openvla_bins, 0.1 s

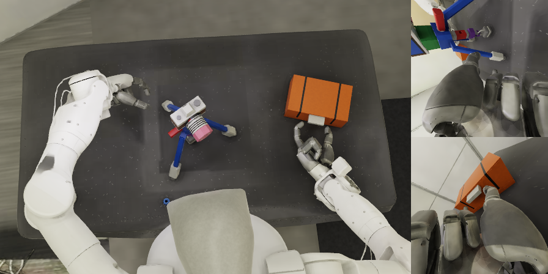R 345 -31 1522, 21 -97 12, 98 21 -4, 66, tips -55 -60 199, -54 -137 198, -23 -77 97, -4 -81 91, 15 -88 82. L -179 -106 1462, 62 52 60, -19 -64 75, 59, tips -50 65 200, -50 136 199, -21 75 100, -1 76 94, 18 83 84. Camera 1538, 0 -24 -97

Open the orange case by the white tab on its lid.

129 127 128 128 128 128 176 128 128 128 128 128 128 128 128 128 128 128 128 128 128 128 128 128 128 128 128 128 149 128 128 128 128 128 128 128 128 128 128 128 128 128 128 128
